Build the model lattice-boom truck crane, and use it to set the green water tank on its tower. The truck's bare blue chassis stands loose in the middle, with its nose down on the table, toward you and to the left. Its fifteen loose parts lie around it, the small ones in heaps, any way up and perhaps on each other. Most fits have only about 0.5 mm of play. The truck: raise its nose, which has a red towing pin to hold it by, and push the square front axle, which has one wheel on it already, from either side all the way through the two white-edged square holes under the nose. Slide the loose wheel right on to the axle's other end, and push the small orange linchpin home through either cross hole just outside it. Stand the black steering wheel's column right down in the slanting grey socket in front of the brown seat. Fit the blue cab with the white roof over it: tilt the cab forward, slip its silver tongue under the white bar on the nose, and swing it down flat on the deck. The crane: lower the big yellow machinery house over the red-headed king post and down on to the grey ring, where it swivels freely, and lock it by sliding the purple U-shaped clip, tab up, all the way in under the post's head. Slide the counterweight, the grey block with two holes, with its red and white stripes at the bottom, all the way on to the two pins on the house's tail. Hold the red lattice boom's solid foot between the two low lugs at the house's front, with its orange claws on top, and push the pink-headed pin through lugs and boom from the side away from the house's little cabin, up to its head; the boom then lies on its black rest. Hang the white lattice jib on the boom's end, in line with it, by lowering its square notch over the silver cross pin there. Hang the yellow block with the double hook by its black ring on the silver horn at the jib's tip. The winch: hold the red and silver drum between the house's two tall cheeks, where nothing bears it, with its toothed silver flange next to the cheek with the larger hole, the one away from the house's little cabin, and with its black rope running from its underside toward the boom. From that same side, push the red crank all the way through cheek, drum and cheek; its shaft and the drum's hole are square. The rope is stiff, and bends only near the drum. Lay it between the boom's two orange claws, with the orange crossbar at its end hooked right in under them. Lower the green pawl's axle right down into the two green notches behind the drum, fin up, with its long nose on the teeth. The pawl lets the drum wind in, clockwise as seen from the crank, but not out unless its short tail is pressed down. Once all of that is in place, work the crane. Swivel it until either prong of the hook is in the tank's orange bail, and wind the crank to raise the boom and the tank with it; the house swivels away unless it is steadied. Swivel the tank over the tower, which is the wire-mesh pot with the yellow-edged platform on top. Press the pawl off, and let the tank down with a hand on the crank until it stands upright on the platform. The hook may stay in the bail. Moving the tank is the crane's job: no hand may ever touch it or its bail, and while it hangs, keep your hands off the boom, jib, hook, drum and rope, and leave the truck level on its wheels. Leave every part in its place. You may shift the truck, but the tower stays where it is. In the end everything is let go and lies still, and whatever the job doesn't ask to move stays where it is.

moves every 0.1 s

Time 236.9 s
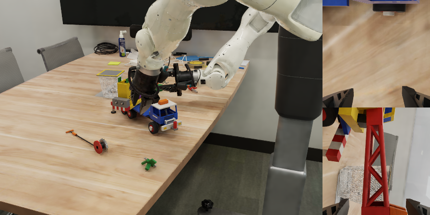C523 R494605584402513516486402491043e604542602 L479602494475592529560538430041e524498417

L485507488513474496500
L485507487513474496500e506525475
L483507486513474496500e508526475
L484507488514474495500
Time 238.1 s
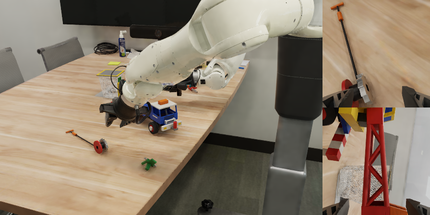C523 R494605584402513516485402490043e604542602 L462611478458576549587519545041e534519397

L485507486513481494500e507514493
L487506488512483495500
L490505490509486496500
L491504491507489496500
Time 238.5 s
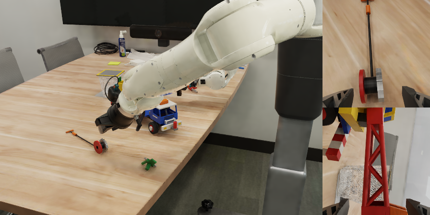C523 R494605584402513516485402490043e604542602 L458612475453572551576505564041e536523395

L494502495504493498500
L495502496502496499500
L498501498
L498501498
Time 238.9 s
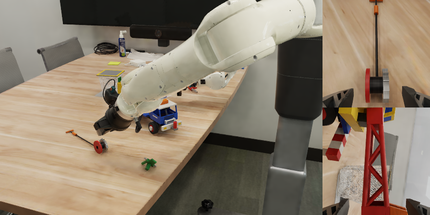C523 R494605584402513516485402490043e604542602 L457613473451570552572499569041e536524395

hold
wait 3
R490501501
R479502502501500501500
R479500503
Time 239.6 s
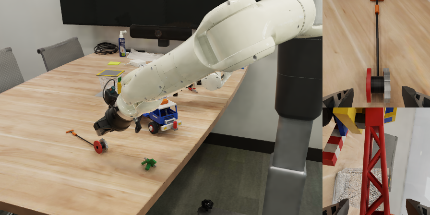C523 R489606585402512515486402490043e601543600 L456613473451570551572499569041e536524395

R484501504
R487502504
R486501503
R492501502500500500472
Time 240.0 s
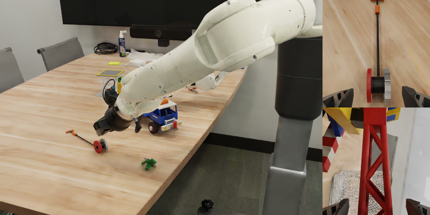C523 R483607586402512515486402489037e597544598 L456613473451570551572499570041e536524395

R498499502500500500472
R501500501500500500484
R501500501500500500489
R501500501500500500489
R501500501500500500489
R500495500506500497490
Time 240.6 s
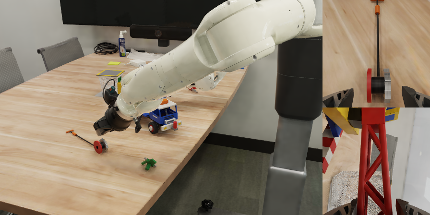C523 R483606586402513515486402488027e597543598 L456613473451570551572499570041e536524395

R499489499513500495490
R497488498513498495490
R495489499512496495490
R490493501508491497490
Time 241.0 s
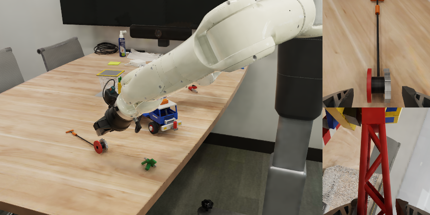C523 R481602585402517513480407470026e595538600 L456613473451570551572499570041e536524395

R486496503503487499490e501494502
R485499504501486499490e500499500
R485500504500487500490
R490500503501493500490
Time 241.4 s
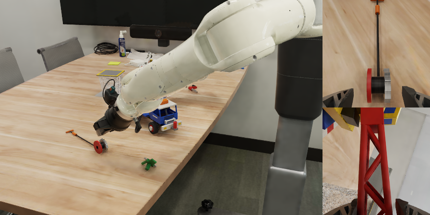C523 R475602586402517494486407466026e594536600 L456613473451570551572499570041e536524395

R491502503498494501490
R491504503495492501490
R493503503497495501490
R496504503496499500490
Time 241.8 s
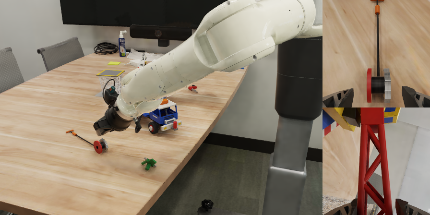C523 R473603586402516485489405470026e592538598 L456613473451570551572499570041e536524395

R498506503493500500490
R498506503493500501490
R499505503495500501490
R499504502495500500490
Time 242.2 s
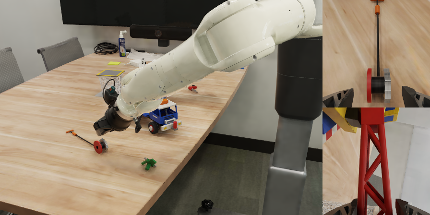C523 R472605587403514482490403479026e591541597 L456613473451570551572499570041e536524395

R499505502494501500490
R500505502494501501490
R499503502497500501490
R499501502
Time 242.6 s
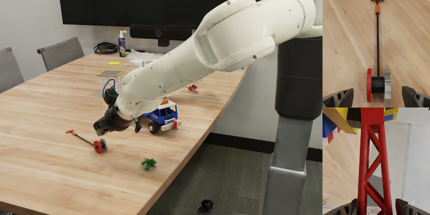C523 R472606587402512482491402485026e591543596 L456613473451570551572499570041e536524395

hold
hold
hold
hold
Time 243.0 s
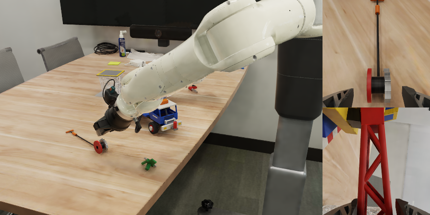C523 R472606587402512481491402485026e591543596 L456613473451570551572499570041e536524395

hold
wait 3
R500500500
R500500499
R500500499500499500518
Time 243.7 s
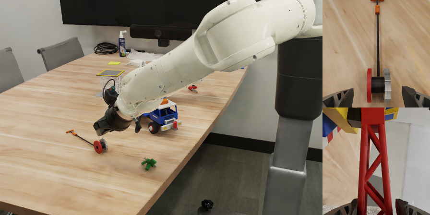C523 R472606587402512482491402484028e591543596 L456613473451570551572499570041e536524395

R500500499500499500518
R500499498500499500512
R500499495
R501499495
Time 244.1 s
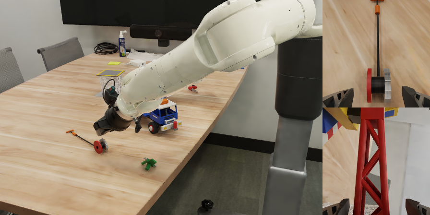C523 R472606587402512482491402484043e591543596 L456613473451570551572499570041e536524395

R501500496
hold
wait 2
R512498502
R524497505
